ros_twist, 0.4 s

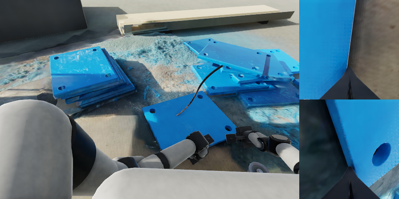R 492 -420 24, 50 7 -86, 85 12 50, 0. L 378 -153 26, 20 -19 -96, -86 -51 -8, 0. Base. Camera 61 60 739, 69 0 -72, 3 -100 3

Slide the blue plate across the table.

right_twist: {linear: {x: 0.014, y: -0.001, z: 0.007}, angular: {x: 0.00, y: -0.02, z: 0.00}}
right_gripper: {position: 0.000}
left_twist: {linear: {x: -0.003, y: -0.002, z: -0.002}, angular: {x: -0.01, y: 0.00, z: 0.01}}
left_gripper: {position: 0.000}
cmd_vel: {linear: {x: 0.000, y: 0.000}, angular: {z: 0.000}}
